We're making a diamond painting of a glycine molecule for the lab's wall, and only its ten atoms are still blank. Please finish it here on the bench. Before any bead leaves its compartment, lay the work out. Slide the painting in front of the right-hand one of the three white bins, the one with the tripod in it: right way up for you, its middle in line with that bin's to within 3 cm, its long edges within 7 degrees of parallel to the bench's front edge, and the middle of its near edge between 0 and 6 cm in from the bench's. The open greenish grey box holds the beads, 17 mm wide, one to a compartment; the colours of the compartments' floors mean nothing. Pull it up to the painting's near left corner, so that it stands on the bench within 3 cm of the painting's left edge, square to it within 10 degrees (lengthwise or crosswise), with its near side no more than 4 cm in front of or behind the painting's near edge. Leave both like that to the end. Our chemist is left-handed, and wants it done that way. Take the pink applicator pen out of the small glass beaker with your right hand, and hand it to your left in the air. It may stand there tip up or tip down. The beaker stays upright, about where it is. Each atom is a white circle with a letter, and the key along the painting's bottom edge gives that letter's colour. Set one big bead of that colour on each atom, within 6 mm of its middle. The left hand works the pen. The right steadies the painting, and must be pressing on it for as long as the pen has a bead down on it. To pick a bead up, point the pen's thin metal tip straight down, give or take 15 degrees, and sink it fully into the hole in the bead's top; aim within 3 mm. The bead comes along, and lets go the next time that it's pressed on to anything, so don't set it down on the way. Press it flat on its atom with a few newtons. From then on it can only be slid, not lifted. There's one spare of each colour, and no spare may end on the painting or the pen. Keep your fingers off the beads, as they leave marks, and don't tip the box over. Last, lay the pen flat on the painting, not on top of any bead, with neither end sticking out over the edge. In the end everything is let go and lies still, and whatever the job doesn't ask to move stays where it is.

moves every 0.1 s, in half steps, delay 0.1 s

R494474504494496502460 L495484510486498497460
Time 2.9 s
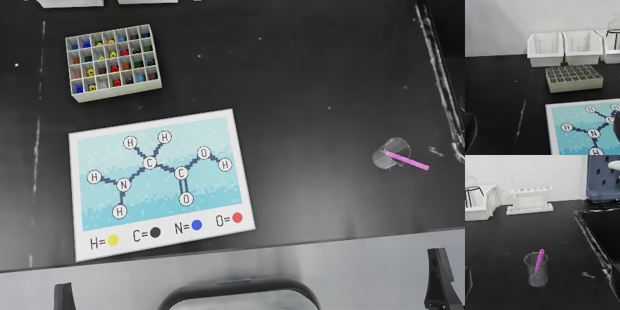C575 R589621251491511599600503509099 L440620238489507599599506511098

R485448509488494503460 L493470517474496496460
R472408526478488504460 L487448541458494493460
R459378541471484508460 L481428561449494490460
R443372568463482507460 L477438594439494489460
R431378589457484507467 L475454616435494487464
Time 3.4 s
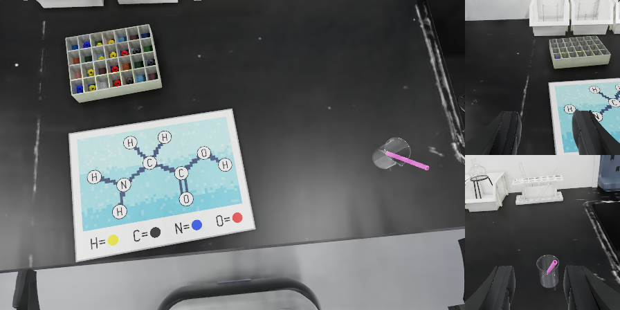C575 R585609256484526595599506515026 L438616245486537592599504513027

R420402606456486505482 L474486632433494487480
R415420616458488501500 L473508640435494487500
R409446619460490499500 L474536634439496487500
R403464619462490497500 L474552626443496488500
R395488612464492497500 L477566611447496488500
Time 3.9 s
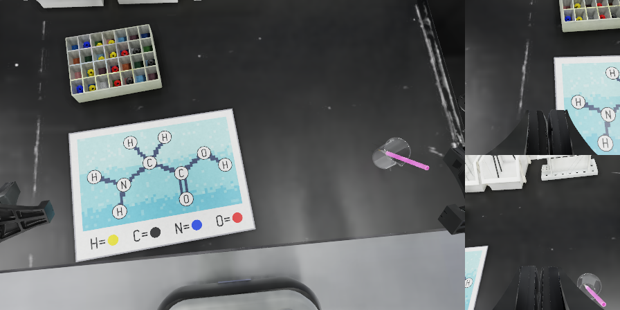C575 R567594279475557578597514521000 L432621272489579560599502516000

R392498604466494495500 L482576599451496488500
R391516592470496494500 L486578573461498489500
R391526582473496492500 L492572554469498492500
R396538570475496490500 L496552530482500495500
R401544561477498490500 L499534514490500497500
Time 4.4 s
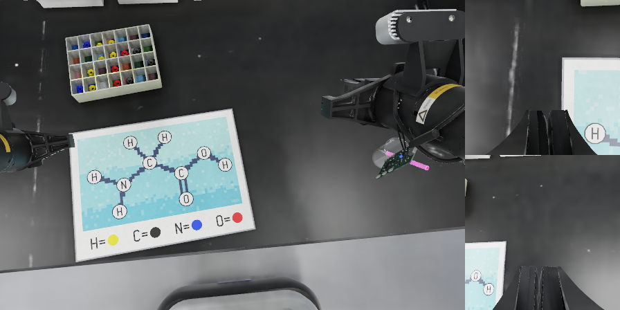C575 R542605303475578557596515522000 L428646291494596529598500518000

R406552545479498488500 L502498504
R409554533481500488500 L502468504
R420556518483500487500 L502452502508500501500
R431556509483500487500 L502448500506500500500
R461546489485502485500 L502448500506500500500
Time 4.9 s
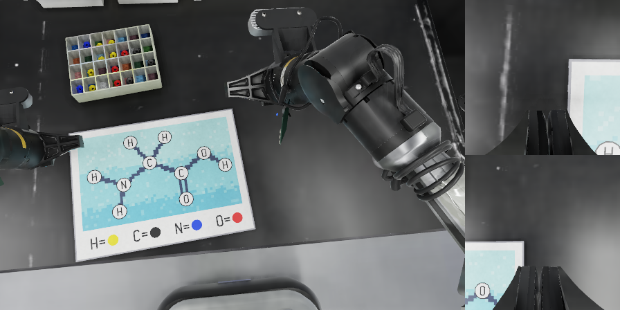C575 R519631314482591538597511522000 L427654292495597524598500518000

R490534477485504485500 L502450498506500498500
R514506469489504485500 L502454498
R529484468491504487500 L502468498
R528454476499502492500 L500484498
R523440482 L500494498
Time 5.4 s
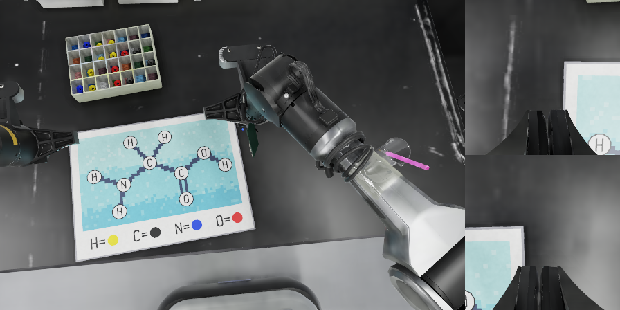C575 R515651311491596525598504520000 L428649292496596527598499518000

R519432487
R519428489506502498500
R517428489506502498500
R515434489
R509446493
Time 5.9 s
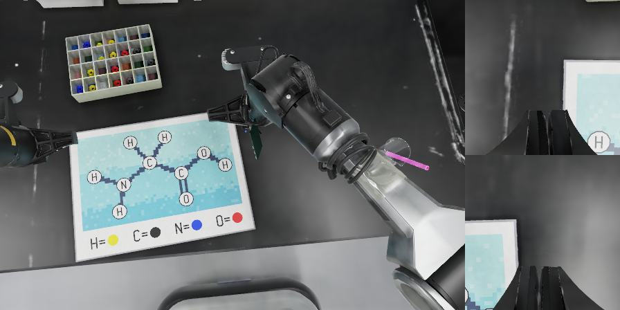C575 R517648310493597525598502519000 L428648292496596527598499518000

R504466494
R502486498
hold
hold
hold
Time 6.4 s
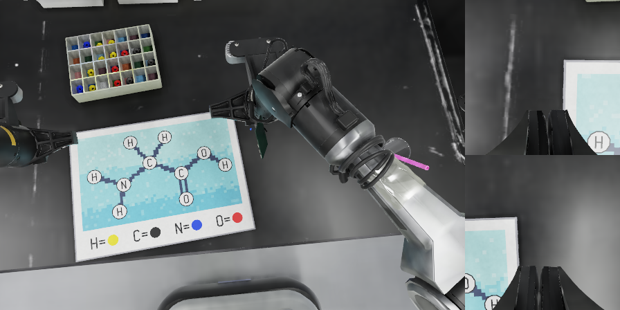C575 R518643309493596526598502519000 L428648292496596527598499518000

R498516498 L498510498
R498532494 L498520494
R494544494 L499530492
R492546497 L499540488
R490546499 L499544486498502502500
R492546499 L499548486
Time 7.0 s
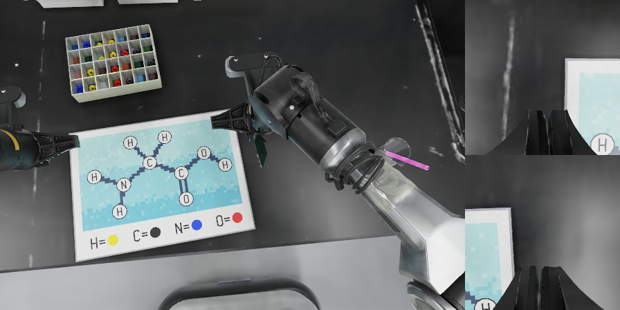C575 R518650307494597525598501519000 L428651291496596528598499518000

R492546497 L499546486
R492546497 L497546486
R492538501 L497544490
R494534504 L499542492
R496530506 L498538494
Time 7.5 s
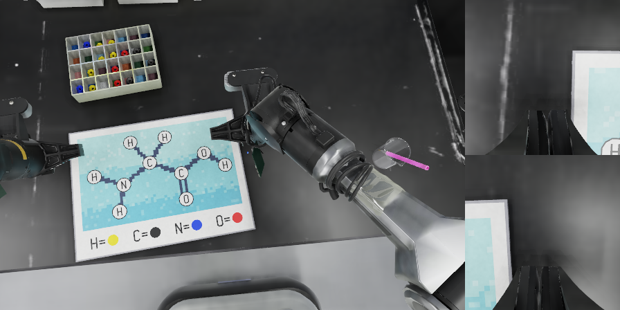C575 R517658305493596526598502519000 L427657290495596528598499518000

R498528506 L498536494
R498524504 L498532494
R496522504 L501532492
R496520504 L501530492
R496520504 L501528492
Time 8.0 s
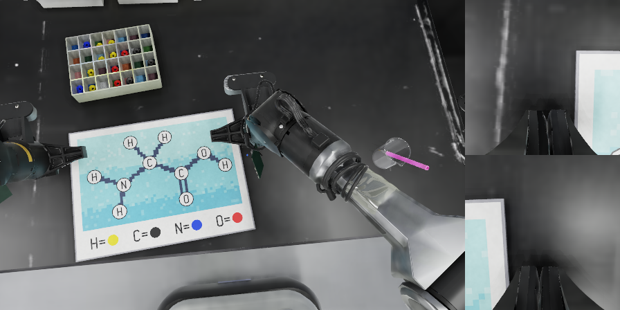C575 R517661306493596526598502519000 L427660290495596528598499518000

R498520504 L501528492
R498520504 L501526492
R498516504 L501524490
R498514504 L501520490
R498512504 L501518490
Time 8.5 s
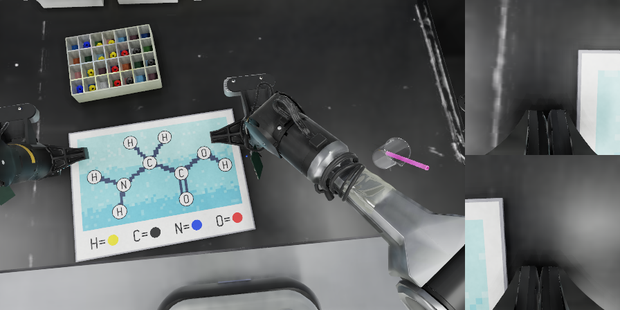C575 R517662306493596526598502519000 L427662290495596528598499518000

R498512504 L501518492
R498512504 L501518492
R498512502 L501514492
R500510502 L500510494
R500510500 L500510494
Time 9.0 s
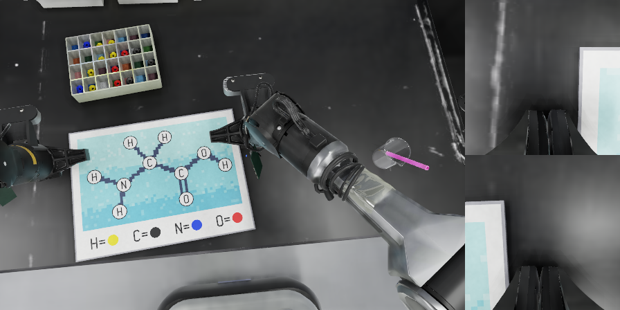C575 R517662306493596527598502519000 L427663290496596528598499518000

R500510500 L500510494
R500508500 L500508496
R500508500 L500508496
R500508500 L500508496
R500508500 L500508496
R502508498 L500508496
R502506498 L500508496
R502506498 L500508496
R502508498 L500508496
R502506498 L500508496
R502506498 L500508496
R496502496 L506504496
R488498495 L514500497
R476496494 L522500500
R469492492 L528500500
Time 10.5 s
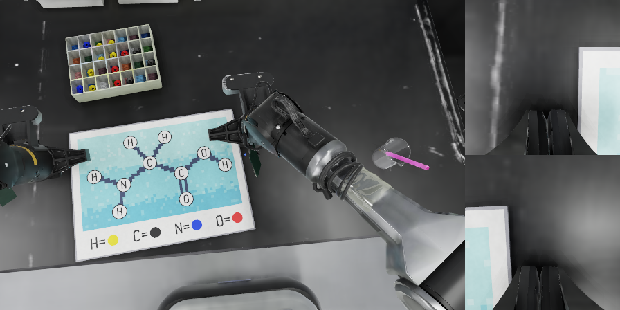C575 R516662307492596528598503518000 L427663290495596528598500517000

R465488487 L532500500
R461484485 L532500500
R455480483 L534498503
R447476482 L538496503
R455476483501498508500 L544492503
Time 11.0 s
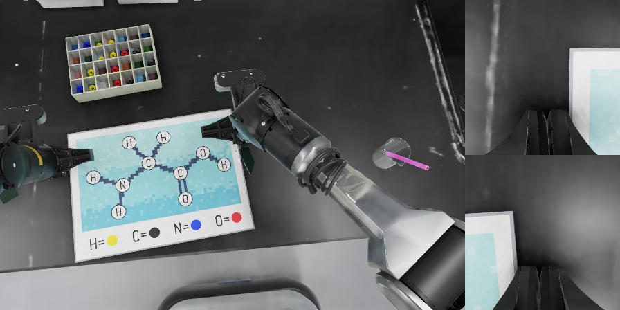C575 R514662308498596526599498516000 L428663290493596528598502518000

R463476485503498510500 L548488506498502494500
R479478486503498510500 L561486511498504494500
R491478487503498510500 L573482516498504494500
R507480490501498510500 L587480521501504492500
R515482491501498510500 L594480527503504492500
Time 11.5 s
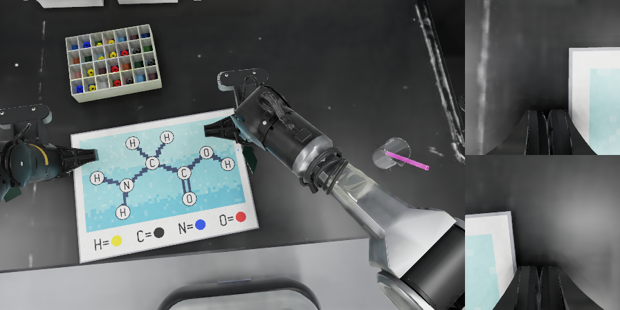C575 R517662308499596526599497514000 L431663290492596525598503517000

R521484492501498510500 L600478532505504492500
R527486490501498508500 L604476536507504492500
R531486490501498508500 L608476536507506492500
R535488491501498508500 L611474539509506493500
R537490493499498508500 L616472537509506493500
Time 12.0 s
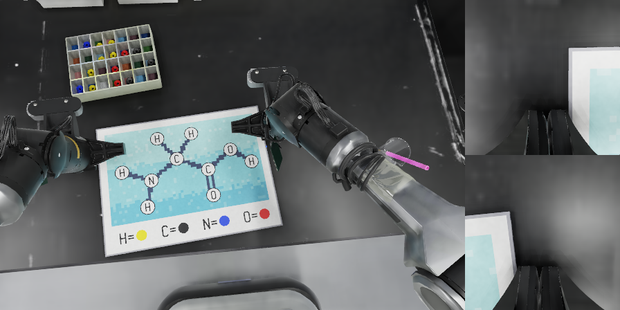C575 R529662309499596527599497512000 L443663293493597524599503514000

R537492493499498508500 L616470537509506493500
R500500500500500500500 L500500500500500500500
R500500500500500500500 L500500500
R496502496 L502496502
R492502495 L504496500
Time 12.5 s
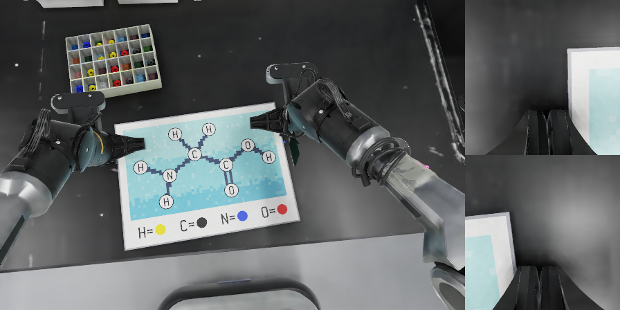C575 R536662311502596527599495510000 L450663296493597525599503513000

R492502495
R494484494 L492480497
R496468494 L480462494
R469462486498496506500 L453460484
R439458479497494508500 L430458477502496496500
R416456475499492510500 L416464473504496494500
R406456471501490512500 L412470471504494494500
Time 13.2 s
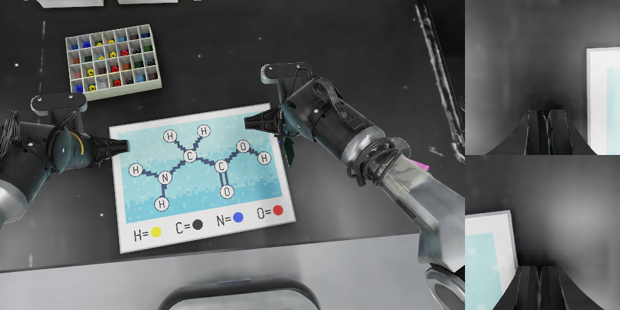C575 R532661310500597526599497512000 L442660293494597524599503513000

R422460474499492512500 L427472480506496494500
R437462479499496510500 L441474485508498495500
R463464489500498506500 L468476496508498497500
R481466492 L488478501506500498500
R492466495 L500478506
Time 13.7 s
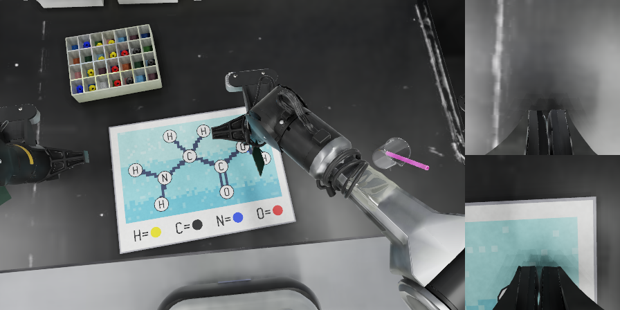C575 R518660306495597525598501518000 L428659288495597524599501516000

R496466498 L502478506
R496466498 L501478508506498498500
R496466498 L501478508506498498500
R496470498 L502484506
R496474500 L502490504
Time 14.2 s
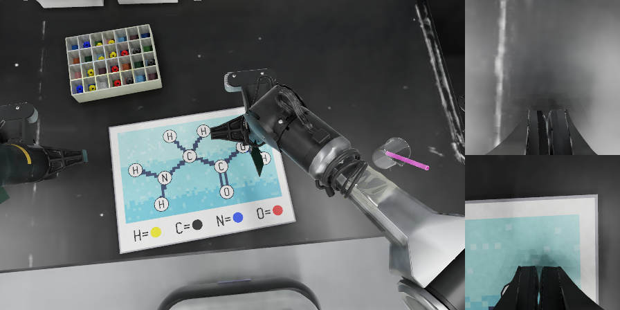C575 R518659306495597525598501517000 L428658288495597526599500516000

R496482502 L500494504
R498492502 L500496502
L500496502
L500496502
hold
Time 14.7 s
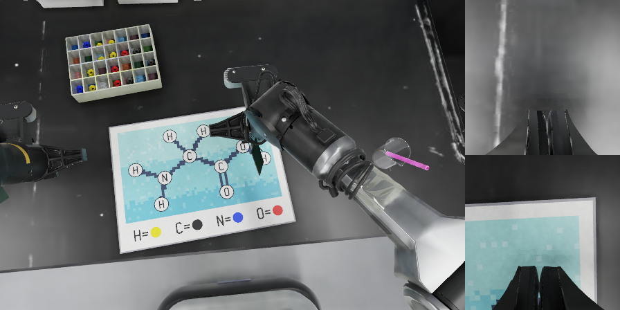C575 R517656306494596526599502517000 L428657288496596527599500517000

hold
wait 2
R522502504 L520500502
R544502507 L542500505
R575506516 L572500508
R592510523502498500500 L590502509500500498500
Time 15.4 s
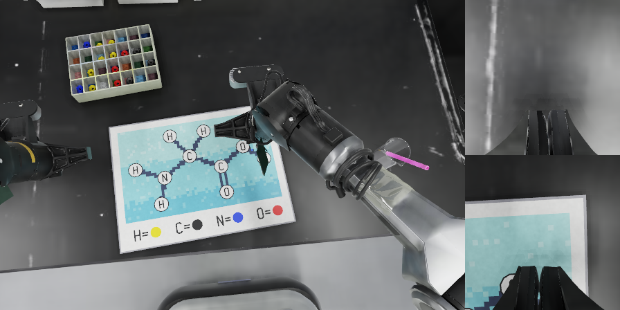C575 R521655306494597525599502517000 L432656289496596527599499517000

R589510523 L582502508
R575510518 L570500507
R543508511 L540502503
R520508506 L518506499
R506508502 L504508498
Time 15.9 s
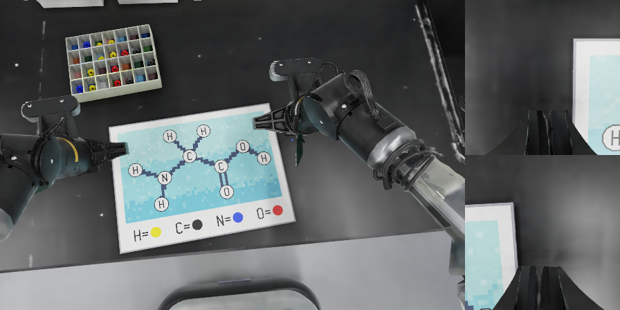C575 R535655309493596526599502517000 L446656291498596528599497517000

R504510500 L502508498
R504510500 L502508498
R504510500 L502508498
R504508500 L502508498
R502506502 L500506498
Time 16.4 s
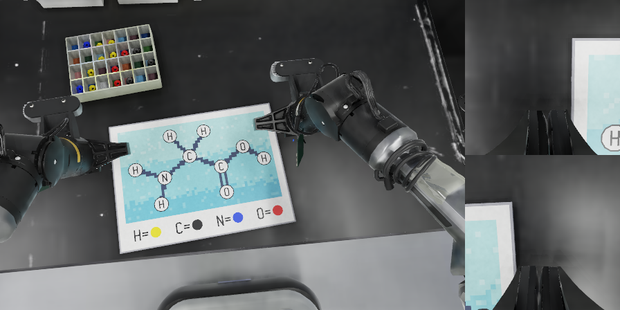C575 R535656309493596526598503518000 L446656291497596528599498517000

R502504502
hold
hold
R500512500 L500510498500498500500
R498522500500500498500 L500520496
R498528500 L500526496
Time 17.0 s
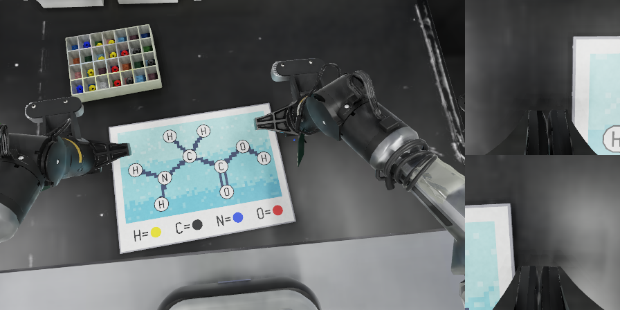C575 R536656309492596526598503518000 L446657290496596527599499517000

R500532498 L500530496
R500528498 L500526498
R500522498 L500522498
R498518498 L500518498
R498516498 L500516498
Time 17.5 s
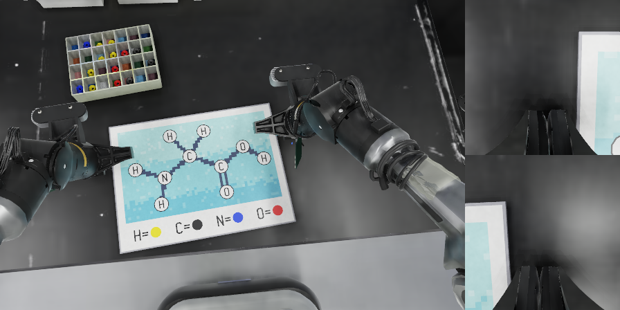C575 R536661309492596526598503518000 L446661290496596527598499518000

R498516498 L502516498
R500514498 L502516498
R500514498 L500514498
R500514498 L500514496
R500512498 L500514496
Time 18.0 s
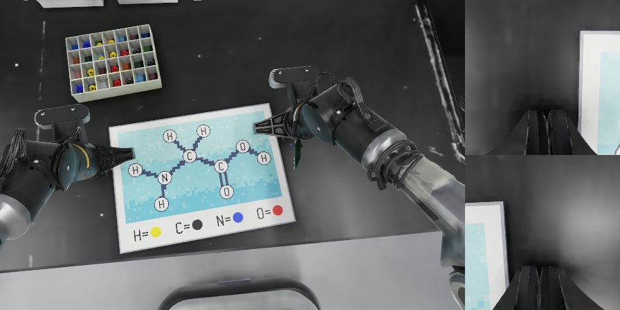C575 R536662310492596526598503518000 L446663291496596527598499518000

R500512496 L500512494
R500512496 L500512494
R500512496 L500512494
R500512496 L500512494
R500512496 L500512494
R500510496 L500512494
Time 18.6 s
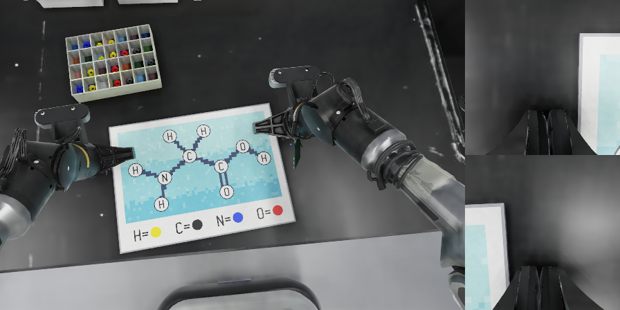C575 R535662310492596527598503518000 L446663291496596528598499518000

R500510496 L500512494
R500510496 L500512494
R500510496 L500512494
R500510496 L501512492
R500510496 L500512494
R500508496 L500512494
R502508496 L501512492
R502508498 L501512492
R502508498 L498510494
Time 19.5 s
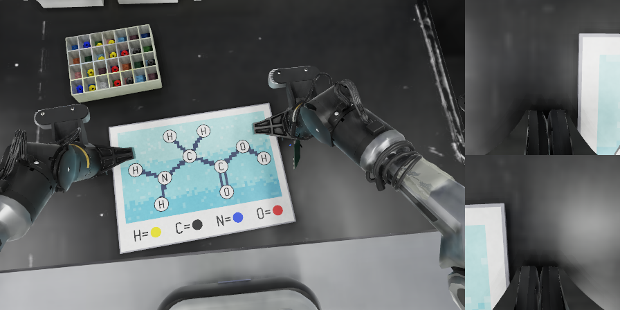C575 R535662310493596527598502518000 L446663291496596529598499518000

R500508496 L500512494
R500508496 L500512494
R500508498 L500510494
R502508498 L498510494
R502508498 L500512494
R494504496 L506504494
R487500493 L512498495
R478498494 L520496500
R470496496 L528496502
R462492493 L528494506
R463490491 L525492510
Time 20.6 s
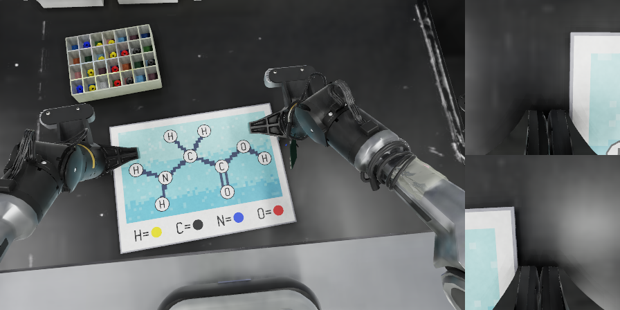C575 R534662310494596528599501517000 L448663291496596528598499518000

R455486490 L529486512
R449484490 L535482515
R459484491502498506500 L541480517
R467482491503498508500 L547476520504502494500
R485484491503500510500 L564472527506506494500
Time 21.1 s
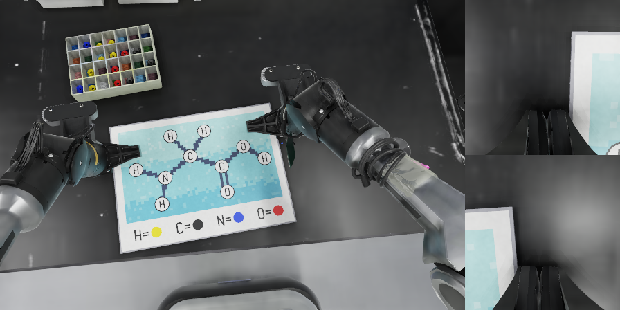C575 R534662310498597526599497516000 L448663291493597524598503518000

R501486492503500508500 L580466532509508493500
R517488491501502508500 L595466537509508493500
R523488492501502508500 L601466540511508491500
R527490492501502508500 L605464542513508491500
R527490492501502508500 L605462542513510489500
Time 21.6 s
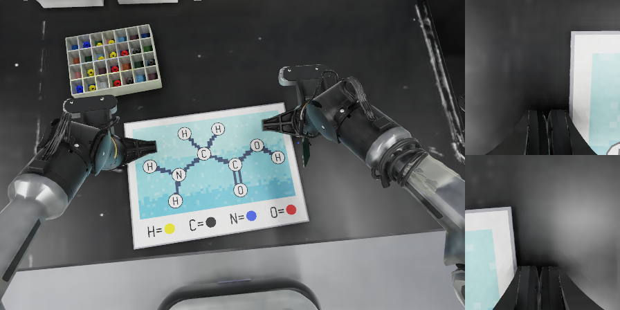C575 R542662310499596526599498512000 L456663294492597522599504515000

R521492492502502506500 L601462540513508489500
R517492491502502506500 L597460538513508489500
R500500500500500500500 L500500500500500500500
R500500500 L500500500
R492498499 L502496500
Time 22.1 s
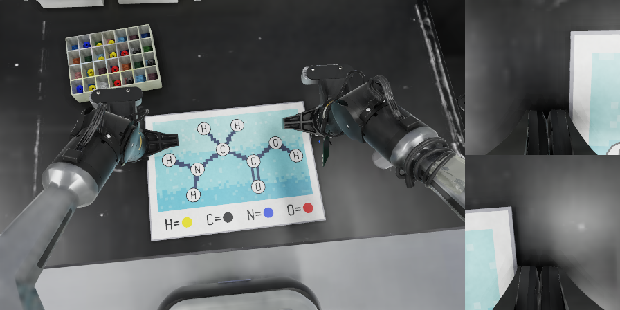C575 R550662311500596527600497509000 L464663297493597522599505511000

R490498497 L502494500
R490498499 L502494500
R496484500 L496480500
R502470498 L490466499
R506462496500496506500 L488456497507500492500
R510452495501494512500 L488446497511498487500
R508454497501494512500 L490452501511498489500
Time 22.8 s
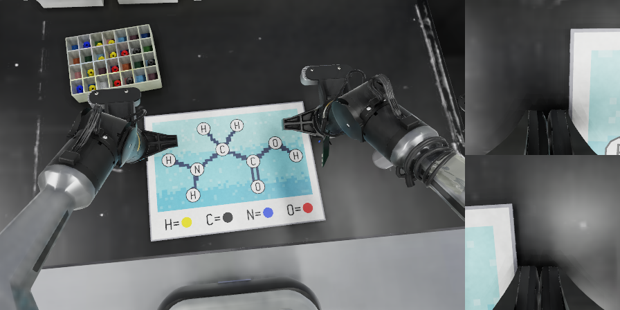C575 R550662310499597526599498511000 L463661296494597523599503511000

R506460502503498508500 L494464506508500495500
R502466506504500504500 L496474506506500496500
R502470506 L496478504
R502470506 L496478504
R500470506 L496476506
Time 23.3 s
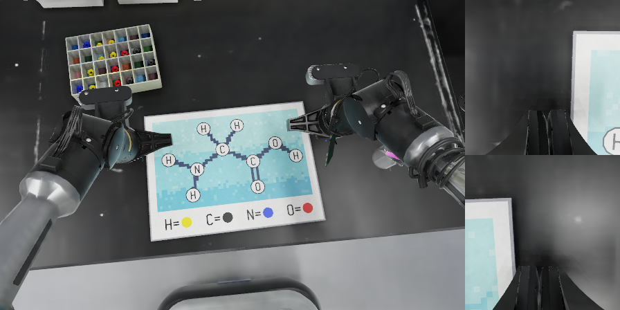C575 R551660309496597525599501513000 L463659296497597525599500512000

R502474504 L498482506
R500480504 L498488504
R500488504 L500494502
R500494504
hold
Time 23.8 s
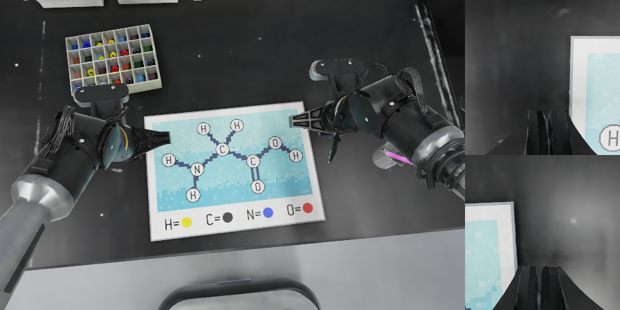C575 R551657310495596526599502512000 L462656296498596527599498512000

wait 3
R502510500 L498510500
R504518500 L496520498500500502500
R504524500 L496526498
R502532500 L496534496
R500534498 L496534496
R502534498 L496532496
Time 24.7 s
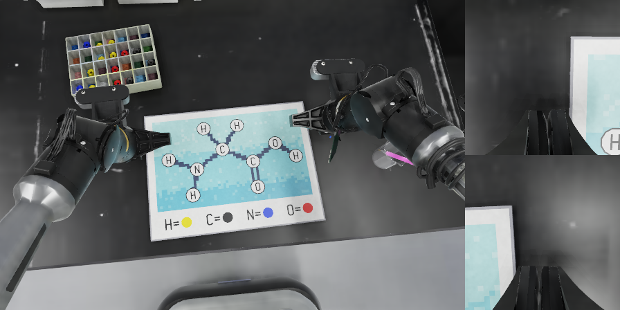C575 R552658311495596527599502512000 L462658297499596528599498512000

R502530498 L496528498
R500526498 L496528498
R502526496 L496526496
R502526496 L496526496
R502526496 L496524496
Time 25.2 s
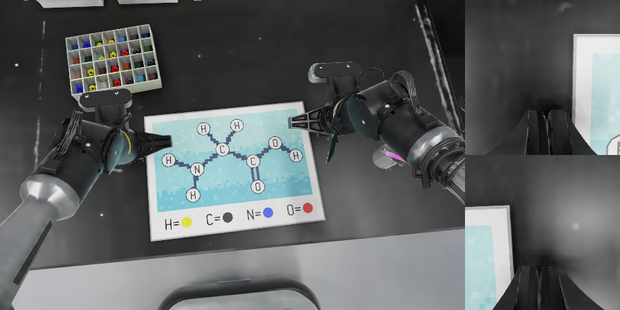C575 R552660311495596527599502512000 L462661297499596528599498512000

R502524496 L496524496
R502522496 L496520496
R502520496 L496518496
R502518496 L496516496
R502518496 L496514496
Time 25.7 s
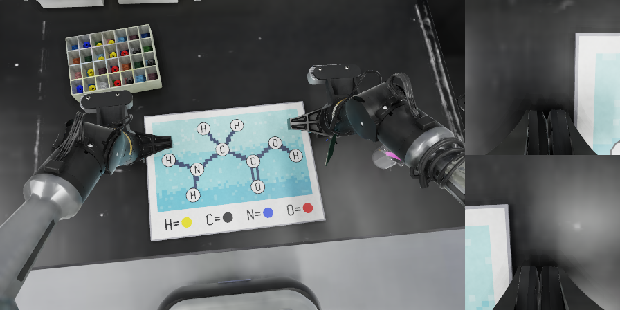C575 R552662311495596527599502512000 L462663297499596528599498512000

R502516496 L496514496
R502514496 L496514496
R500510498 L496512496
R500508498 L498510496
R502508498 L498510494
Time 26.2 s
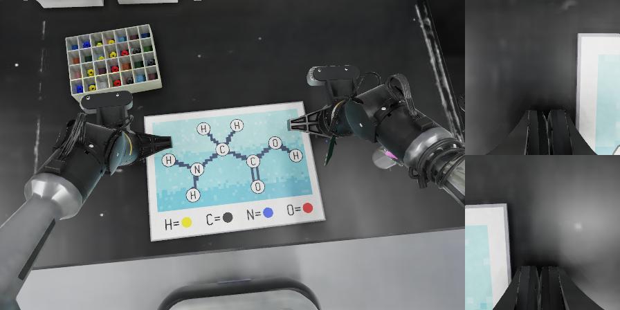C575 R552662311494596527599502512000 L462663297498596528599498512000

R500508498 L498510494
R500508498 L498508494
R502506498 L498508494
R502506498 L498508494
R500506498 L498508496
R500506498 L496508494
R500506498 L496508494
R500506498 L498508494
R500506498 L498508494
R500504498 L498508494
R500504498 L498508494
R500506498 L498508494
R494502496 L504502496
R486498495 L512496497
R478496496 L520494500
R472494498 L528492502
